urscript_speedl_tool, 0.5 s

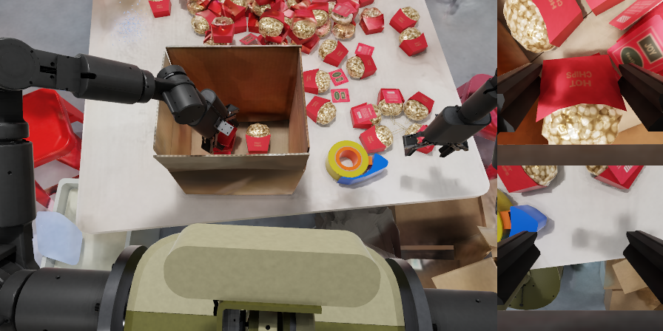R 441 852 353, 0 100 0, 100 0 -5, 76. L -79 901 432, 24 97 10, -54 22 -81, 66. Camera 978, -2 94 35, 100 2 0

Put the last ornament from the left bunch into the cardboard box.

speedl(in_tool([0.000, 0.000, 0.000, 0.00, 0.00, 0.00]), a=5) # right
rq_move(6) # right
speedl(in_tool([-0.001, -0.001, 0.004, 0.00, 0.00, 0.00]), a=5) # left
rq_move(72) # left
